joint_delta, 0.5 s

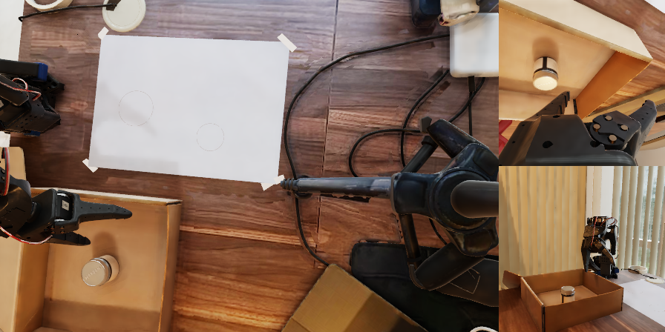R joints 50 -18 19 58 79, 156 -180 105, 34 -38 -86, 88 46 14, 75. Camera 430 -85 619, -15 3 -99, 98 10 -15

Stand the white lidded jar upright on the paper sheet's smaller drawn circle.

R617585467449614496
